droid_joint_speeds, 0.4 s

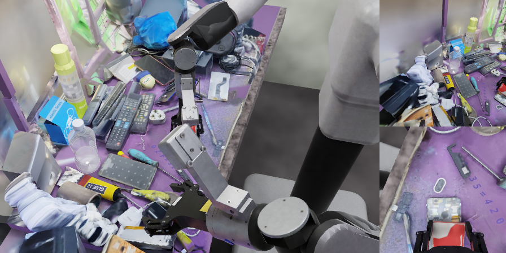R joints 70 13 -95 -68 15 32 60, 415 55 34, -8 25 -96, 95 31 0, 56. L joints 28 41 -57 -120 -17 56 -68, 357 428 289, 74 -31 -59, -38 -92 1, 70. Camera 233 707 818, 17 -65 -74, -97 -25 -1

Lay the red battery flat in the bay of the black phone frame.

[0.01, 0.03, -0.03, -0.08, -0.01, -0.03, 0.02, 0.36, 0.00, 0.00, 0.00, 0.00, 0.00, 0.00, 0.00, 0.00]
